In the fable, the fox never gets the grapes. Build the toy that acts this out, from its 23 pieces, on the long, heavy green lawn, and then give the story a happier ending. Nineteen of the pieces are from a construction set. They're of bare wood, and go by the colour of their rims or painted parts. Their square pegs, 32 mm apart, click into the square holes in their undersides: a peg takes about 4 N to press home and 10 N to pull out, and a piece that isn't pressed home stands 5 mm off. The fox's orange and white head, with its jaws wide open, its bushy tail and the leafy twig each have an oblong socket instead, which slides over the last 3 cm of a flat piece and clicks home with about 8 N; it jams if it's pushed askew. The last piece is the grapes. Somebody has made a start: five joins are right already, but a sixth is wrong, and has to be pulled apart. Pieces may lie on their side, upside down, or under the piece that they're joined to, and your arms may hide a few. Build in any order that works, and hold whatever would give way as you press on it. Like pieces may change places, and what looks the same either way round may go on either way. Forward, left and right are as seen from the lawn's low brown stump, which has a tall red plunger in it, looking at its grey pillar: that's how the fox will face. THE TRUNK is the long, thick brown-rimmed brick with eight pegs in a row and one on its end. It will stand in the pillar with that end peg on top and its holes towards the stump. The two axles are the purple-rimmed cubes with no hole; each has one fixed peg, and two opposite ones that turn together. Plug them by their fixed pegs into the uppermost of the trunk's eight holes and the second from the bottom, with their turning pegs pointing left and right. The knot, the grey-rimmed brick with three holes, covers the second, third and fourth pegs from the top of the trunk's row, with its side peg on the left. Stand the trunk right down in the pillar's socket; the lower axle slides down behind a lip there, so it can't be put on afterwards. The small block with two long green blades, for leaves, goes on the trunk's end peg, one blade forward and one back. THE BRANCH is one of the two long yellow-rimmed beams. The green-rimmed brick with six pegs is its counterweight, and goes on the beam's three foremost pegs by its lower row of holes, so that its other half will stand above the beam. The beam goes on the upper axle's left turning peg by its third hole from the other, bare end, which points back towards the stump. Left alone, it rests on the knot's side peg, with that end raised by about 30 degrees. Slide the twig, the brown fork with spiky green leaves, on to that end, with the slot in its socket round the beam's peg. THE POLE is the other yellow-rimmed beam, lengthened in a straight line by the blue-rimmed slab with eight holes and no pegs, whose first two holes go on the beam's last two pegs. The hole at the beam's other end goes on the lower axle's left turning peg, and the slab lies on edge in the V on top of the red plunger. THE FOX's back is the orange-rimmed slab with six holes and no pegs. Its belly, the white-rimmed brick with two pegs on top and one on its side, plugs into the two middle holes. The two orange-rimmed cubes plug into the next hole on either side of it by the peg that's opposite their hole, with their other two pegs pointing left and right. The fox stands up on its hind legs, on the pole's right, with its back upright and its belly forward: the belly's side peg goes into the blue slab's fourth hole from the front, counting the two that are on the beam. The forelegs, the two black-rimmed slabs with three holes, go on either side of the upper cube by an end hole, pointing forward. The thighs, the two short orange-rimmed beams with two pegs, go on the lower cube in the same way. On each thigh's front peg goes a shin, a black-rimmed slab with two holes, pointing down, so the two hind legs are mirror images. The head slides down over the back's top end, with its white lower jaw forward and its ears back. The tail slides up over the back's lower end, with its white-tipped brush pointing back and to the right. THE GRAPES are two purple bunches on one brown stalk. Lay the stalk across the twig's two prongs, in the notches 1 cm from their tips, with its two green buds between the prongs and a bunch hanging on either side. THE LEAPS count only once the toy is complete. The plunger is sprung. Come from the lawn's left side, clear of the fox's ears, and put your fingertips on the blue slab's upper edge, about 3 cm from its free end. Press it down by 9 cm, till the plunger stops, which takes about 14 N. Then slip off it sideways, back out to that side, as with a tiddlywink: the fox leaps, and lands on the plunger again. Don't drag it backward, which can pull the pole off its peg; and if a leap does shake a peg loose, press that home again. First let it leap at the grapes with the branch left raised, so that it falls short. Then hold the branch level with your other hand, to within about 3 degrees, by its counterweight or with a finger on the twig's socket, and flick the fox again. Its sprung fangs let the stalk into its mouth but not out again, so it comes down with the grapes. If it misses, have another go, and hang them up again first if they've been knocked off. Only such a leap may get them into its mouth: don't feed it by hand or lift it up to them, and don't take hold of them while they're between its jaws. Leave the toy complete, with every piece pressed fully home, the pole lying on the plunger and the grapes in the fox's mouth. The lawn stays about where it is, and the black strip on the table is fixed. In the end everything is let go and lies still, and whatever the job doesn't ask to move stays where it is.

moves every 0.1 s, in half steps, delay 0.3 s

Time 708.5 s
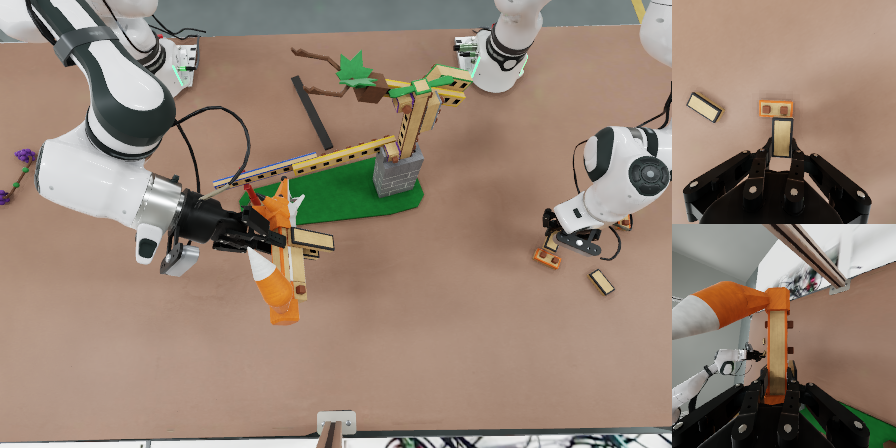C570 R474671303578561486438577486031e367611416 L639752334503600503412501547032e640611425

L492502484495504506490
L494500481495504506490
L494498478495502506490
L496496475494502505490
